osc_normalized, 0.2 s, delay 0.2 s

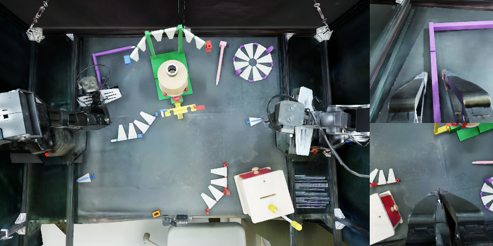R 29 -224 300, 8 52 -85, 99 -14 1, 0. L 231 326 17, 84 23 -50, 24 -97 -5, 21. Camera -20 6 857, 9 -2 -100, -1 -100 2

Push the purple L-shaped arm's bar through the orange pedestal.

[0.000, 0.000, 0.000, 0.000, 0.000, 0.000, 1.00, -0.002, 0.002, -0.001, 0.009, 0.000, -0.002, 0.31]
